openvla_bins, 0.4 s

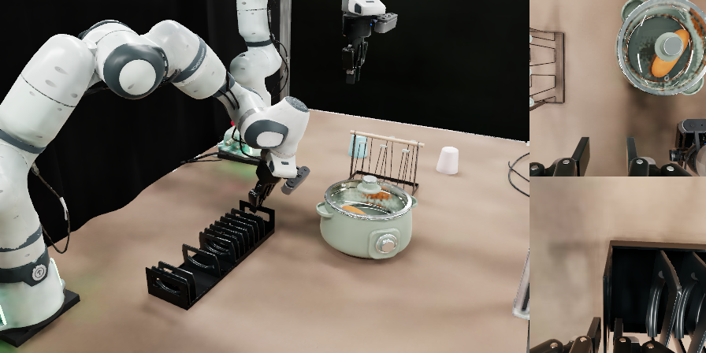R -27 88 1448, -31 78 55, -48 37 -80, 15. L 245 -274 1378, 0 91 42, -47 37 -80, 36. Camera 761, 0 -91 -42

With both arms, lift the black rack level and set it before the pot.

126 99 109 124 131 122 93 102 143 126 128 128 128 104
